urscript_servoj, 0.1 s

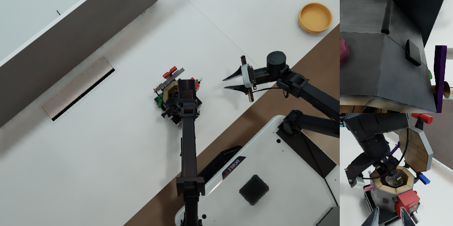R joints 2 58 42 -5 -51 -27, 306 -162 247, 56 79 -25, 83 -54 14, 27. L joints -42 123 118 -61 -18 145, 421 5 140, 45 -3 -89, 5 100 -1, 11. Camera 204 200 1200, 17 -13 -98, -69 -73 -2
servoj([0.0326, 1.0182, 0.7394, -0.0846, -0.8843, -0.4680]) # right
rq_move(177) # right
servoj([-0.7348, 2.1472, 2.0682, -1.0707, -0.3169, 2.5313]) # left
rq_move(224) # left

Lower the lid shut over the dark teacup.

servoj([0.0722, 1.1438, 0.8481, -0.0882, -0.8793, -0.5622]) # right
rq_move(175) # right
servoj([-0.7366, 2.1640, 2.1752, -1.1606, -0.3177, 2.5279]) # left
rq_move(225) # left
